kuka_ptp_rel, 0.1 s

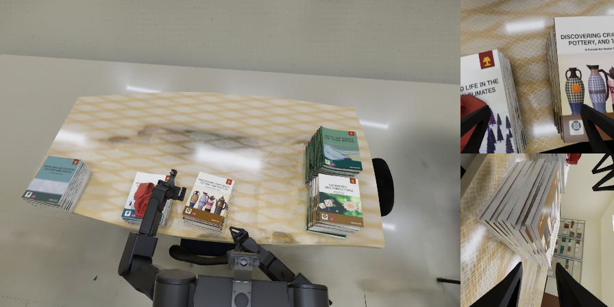R joints -6 19 50 -102 70 20 6, 347 39 152, 66 68 -32, 24 22 95, 36. L joints 24 -37 -11 88 42 -6 -71, 511 343 232, 54 -15 -83, -25 -97 1, 99. Camera -101 42 1474, 57 3 -82, 7 -100 2

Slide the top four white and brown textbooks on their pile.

R: PTP_REL {A1 0.06, A2 -0.09, A3 -0.03, A4 0.10, A5 0.02, A6 0.12, A7 0.17}
R: GRIP(35.4)
L: PTP_REL {A1 -0.01, A2 0.02, A3 0.04, A4 -0.04, A5 0.07, A6 0.05, A7 0.06}
L: GRIP(99.2)
